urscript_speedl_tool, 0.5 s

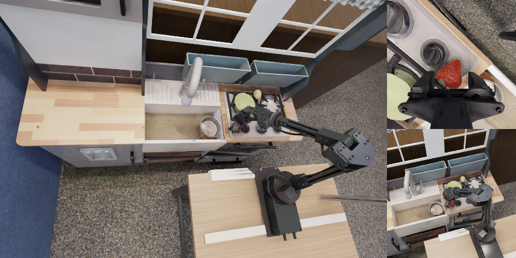R 353 676 288, 7 99 11, -68 12 -72, 56. Camera 700, 23 91 34, 97 -25 0

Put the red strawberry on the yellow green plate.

speedl(in_tool([-0.001, 0.000, 0.000, 0.01, -0.03, -0.01]), a=5)
rq_move(38)
